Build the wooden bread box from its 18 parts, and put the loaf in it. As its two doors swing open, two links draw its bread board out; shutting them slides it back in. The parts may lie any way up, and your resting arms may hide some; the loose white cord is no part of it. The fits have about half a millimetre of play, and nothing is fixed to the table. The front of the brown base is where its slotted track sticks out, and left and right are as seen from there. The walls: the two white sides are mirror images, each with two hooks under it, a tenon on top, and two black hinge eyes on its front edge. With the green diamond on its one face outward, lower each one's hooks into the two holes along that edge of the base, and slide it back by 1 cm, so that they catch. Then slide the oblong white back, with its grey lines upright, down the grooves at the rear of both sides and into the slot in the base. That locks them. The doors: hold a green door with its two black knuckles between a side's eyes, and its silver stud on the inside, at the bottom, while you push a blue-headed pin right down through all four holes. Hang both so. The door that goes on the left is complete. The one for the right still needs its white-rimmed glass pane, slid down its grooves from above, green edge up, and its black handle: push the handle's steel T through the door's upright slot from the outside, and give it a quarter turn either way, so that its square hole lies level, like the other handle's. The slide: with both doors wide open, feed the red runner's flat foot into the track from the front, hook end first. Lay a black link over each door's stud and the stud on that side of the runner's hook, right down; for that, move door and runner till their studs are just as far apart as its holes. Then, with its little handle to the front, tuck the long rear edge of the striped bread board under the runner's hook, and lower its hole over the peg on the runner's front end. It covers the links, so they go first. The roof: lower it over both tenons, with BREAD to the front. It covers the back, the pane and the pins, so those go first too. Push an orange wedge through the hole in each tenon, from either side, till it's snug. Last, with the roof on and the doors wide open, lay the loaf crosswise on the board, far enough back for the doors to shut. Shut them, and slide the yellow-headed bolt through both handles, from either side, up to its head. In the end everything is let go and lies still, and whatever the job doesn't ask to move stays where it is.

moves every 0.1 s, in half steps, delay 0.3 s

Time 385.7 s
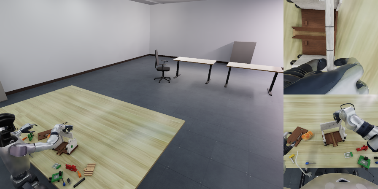C524 R327736550493600503526499597011e330707482 L250725549562560551521425563044e204683511

R517492504499506491491
R512488504503504493491
R510488505503502493491
R510488505503502493491
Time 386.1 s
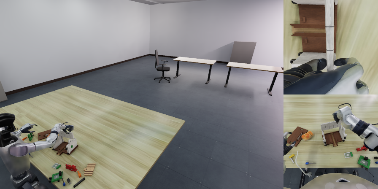C524 R329738550497600499530502596011e327706484 L250725549562560551521425563044e204683511

R508490505
R504494502
R501496502
hold
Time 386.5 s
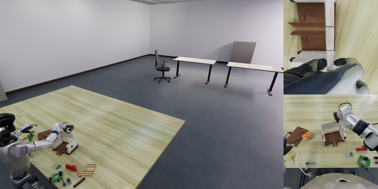C524 R330737551499600499530501595011e327706484 L250725549562560551521425563044e204683511

hold
hold
hold
R499500498503502501491
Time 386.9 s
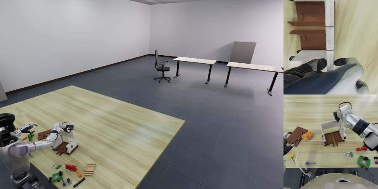C524 R330736551500600500531500595011e327706485 L250725549562560551521425563044e204683511

hold
hold
hold
hold
hold
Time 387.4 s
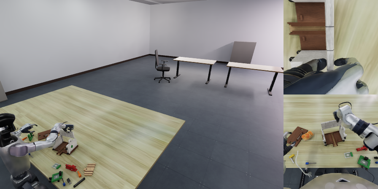C524 R330736551500600501531499595011e327706484 L250725549562560551521425563044e204683511

hold
hold
hold
R498506501501502502491
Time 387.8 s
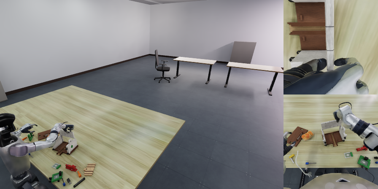C524 R330736551500600501531499595011e327706484 L250725549562560551521425563044e204683511

R498512501
R498514501
R501514502
R501514502
R498514501
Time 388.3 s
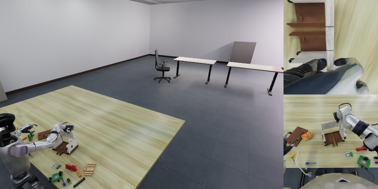C524 R330738551499600501532499595011e327707484 L250725549562560551521425563044e204683511

R500516500
R500520500
R500518500
R499514498
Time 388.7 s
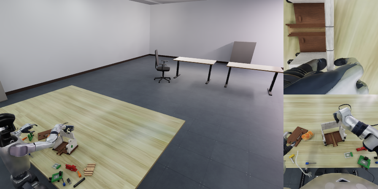C524 R330739551499600502533499595011e327708484 L250725549562560551521425563044e204683511

R499510498
R499508498
R497506499
R498504501
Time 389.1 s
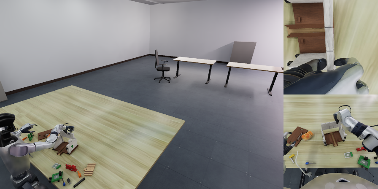C524 R330740551499600502533499594011e326708484 L250725549562560551521425563044e204683511

hold
hold
hold
hold
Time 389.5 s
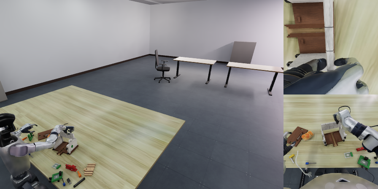C524 R330741551499600502532499595011e326709484 L250725549562560551521425563044e204683511

hold
R500514500500500500506
R500530500
R500542500499498498500
R502544499
R500544500
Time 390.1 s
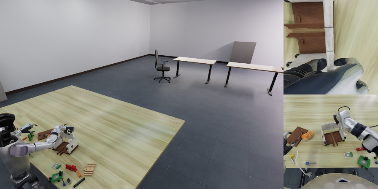C524 R330743551499600501532499595011e326710484 L250725549562560551521425563044e204683511

R500544500
R500542500501498497500
R500538500
R500532500
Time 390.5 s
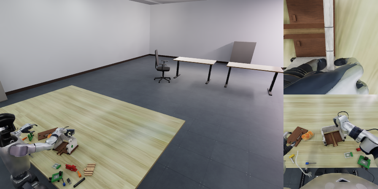C524 R330751551500600501532499595011e324713484 L250725549562560551521425563044e204683511

R499528498
R499524498
R497516499
R499518498
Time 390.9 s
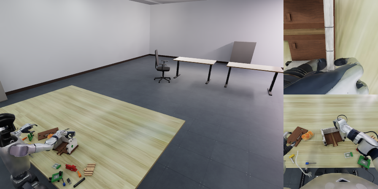C524 R330756551501600502532498595011e322715484 L250725549562560551521425563044e204683511

R497518499
R497520499
R499520498
R497514499
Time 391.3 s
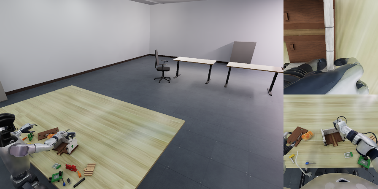C524 R330759551501600502532498595011e320715485 L250725549562560551521425563044e204683511

R497510499
R498510497
R498508497
R498508497
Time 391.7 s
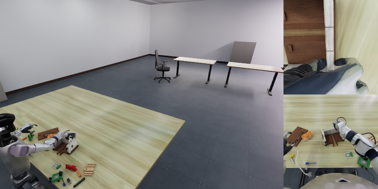C524 R330760551501600502531498595011e319716485 L250725549562560551521425563044e204683511

R498508497
R498508497
R498508497
R498508497
R498508497
R498508497
R498508497
R498508497
R500502500498498501515
R503496501498498501515
R503496501498498501509
R498496501
